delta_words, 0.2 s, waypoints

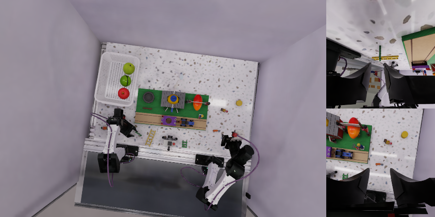R 376 1191 -116, -2 65 76, 100 0 3, 53. L -210 1369 -114, 28 93 -24, 57 4 82, 35. Camera 1429, -1 100 4, 100 1 0

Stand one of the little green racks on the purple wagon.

R right 0 tipnear 1 open 1 L right 4 down 16 away 5 tipaway 2 ccw 1 close 1
